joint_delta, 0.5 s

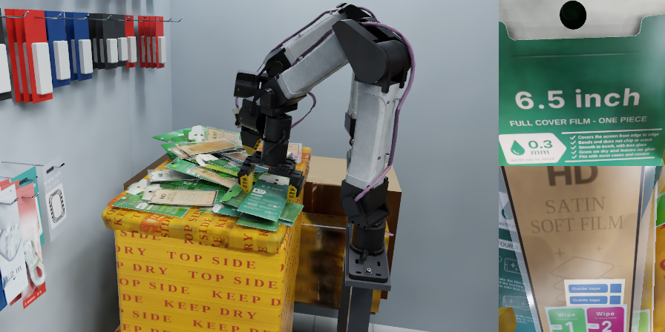R joints 13 90 56 -47 -7 39, 282 -146 56, 12 16 -98, -43 -88 -20, 85. L joints -35 88 51 -49 -4 61, 221 94 41, 10 2 -99, -99 9 -10, 89. Camera 76 1036 513, 18 -90 -39, -98 -20 0

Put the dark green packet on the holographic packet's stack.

R502501502520483489501 L501497497502508490497
